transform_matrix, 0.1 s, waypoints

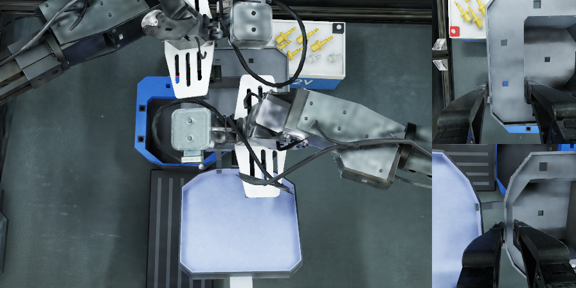R 142 -8 166, 4 28 -96, 100 3 5, 11. L 265 29 169, 5 -36 -93, -100 -5 -4, 43. Camera 9 18 883, 19 1 -98, 2 -100 -1
right matrix: -0.047 0.998 0.037 0.142 0.959 0.035 0.282 -0.008 0.281 0.049 -0.959 0.166; gripper: 0.011
left matrix: 0.037 -0.998 0.055 0.265 -0.931 -0.054 -0.362 0.029 0.364 -0.038 -0.931 0.169; gripper: 0.043

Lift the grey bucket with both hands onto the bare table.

right matrix: -0.096 0.993 0.069 0.137 0.960 0.074 0.268 -0.077 0.261 0.092 -0.961 0.149; gripper: 0.000
left matrix: 0.049 -0.993 0.105 0.260 -0.936 -0.083 -0.343 -0.034 0.349 -0.081 -0.933 0.165; gripper: 0.030
